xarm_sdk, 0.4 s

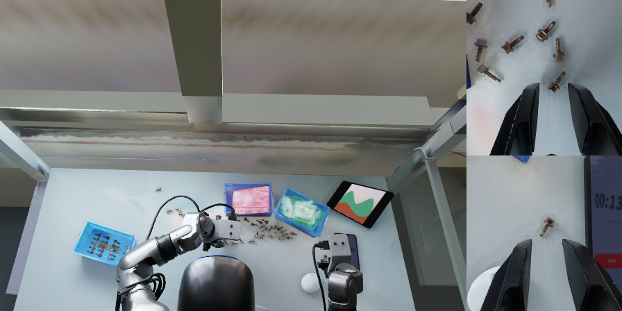R 180 -287 35, 41 3 -91, 5 -100 -1, 25. L 242 7 15, -4 -41 -91, -100 8 1, 25. Camera 1 -7 1031, 45 -1 -89, 1 -100 2
right.set_servo_cartesian([180.5, -286.6, 34.9, -179.4, -24.5, 2.7])
right.set_gripper_position(262)
left.set_servo_cartesian([242.3, 6.8, 15.1, 179.5, -24.1, -94.3])
left.set_gripper_position(255)

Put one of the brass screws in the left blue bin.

right.set_servo_cartesian([180.3, -286.5, 34.7, -179.4, -24.5, 2.7])
right.set_gripper_position(254)
left.set_servo_cartesian([240.1, 7.2, 5.3, 179.4, -23.9, -94.4])
left.set_gripper_position(254)
